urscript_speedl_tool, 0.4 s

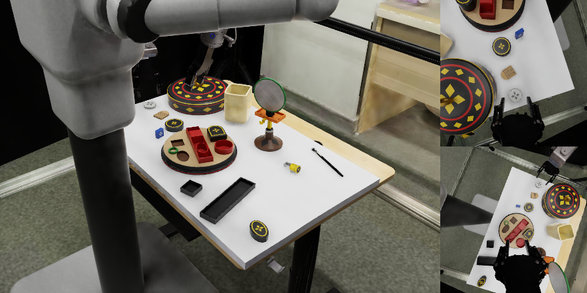R -68 542 1132, -30 93 20, 52 -2 85, 43. L -246 724 1438, 12 94 -32, -93 -1 -36, 61. Camera 783, 0 55 83, 100 0 0

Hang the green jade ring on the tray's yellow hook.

speedl(in_tool([-0.004, -0.031, 0.109, 0.02, -0.07, -0.05]), a=5) # right
rq_move(97) # right
speedl(in_tool([0.000, 0.000, 0.000, 0.00, 0.00, 0.00]), a=5) # left
rq_move(30) # left
